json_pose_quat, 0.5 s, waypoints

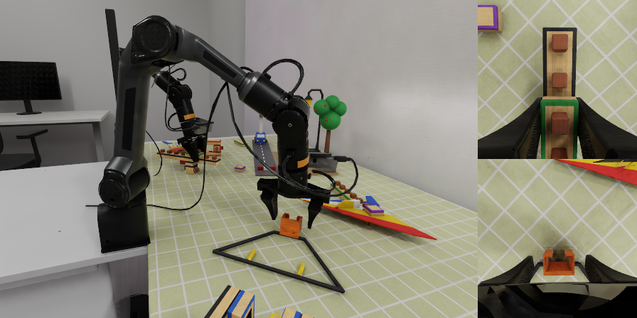R 323 -408 40, 16 16 -97, 69 -72 -1, 70. L 223 37 64, 20 -19 -96, -73 -69 -2, 31. Camera 32 -842 319, 35 89 -28, 93 -36 1
{"right": {"position": [0.323, -0.408, 0.040], "rotation": [0.047, -0.922, -0.368, -0.107], "gripper": 0.070}, "left": {"position": [0.223, 0.037, 0.064], "rotation": [0.046, 0.909, -0.393, 0.131], "gripper": 0.031}}

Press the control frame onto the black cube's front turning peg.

{"right": {"position": [0.327, -0.405, 0.023], "rotation": [0.043, -0.921, -0.371, -0.110]}, "left": {"gripper": 0.000}}
